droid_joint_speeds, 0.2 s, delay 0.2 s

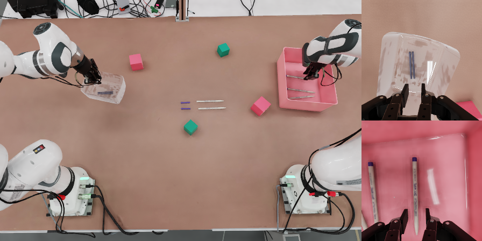R joints -9 25 -4 -124 3 147 -93, 543 -653 36, -2 0 -100, 98 -19 -2, 35. L joints 44 10 -52 -140 -8 147 -91, 486 433 111, 0 -20 -98, 100 2 0, 26. Camera -93 21 1040, 36 0 -93, -1 -100 -1

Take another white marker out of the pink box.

[0.00, 0.05, 0.00, 0.00, 0.01, 0.05, -0.01, 0.61, 0.00, 0.00, 0.00, 0.00, 0.00, 0.00, 0.00, 0.71]
